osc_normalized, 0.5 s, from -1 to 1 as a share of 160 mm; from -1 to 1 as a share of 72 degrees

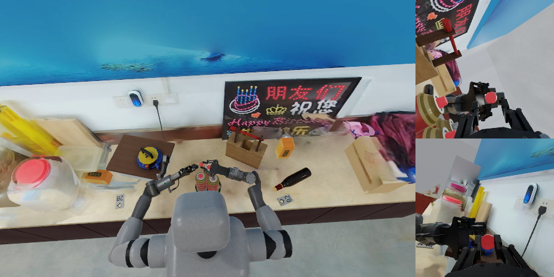R 397 3 275, 18 91 37, 87 -32 38, 20. L 399 48 260, 30 -89 34, -31 25 92, 36. Camera -85 -13 1249, 55 -1 -83, -5 -100 -2

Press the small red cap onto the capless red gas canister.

[0.000, 0.001, -0.002, 0.000, 0.000, 0.000, 1.00, 0.026, -0.078, 0.051, 0.000, 0.008, -0.008, 0.01]
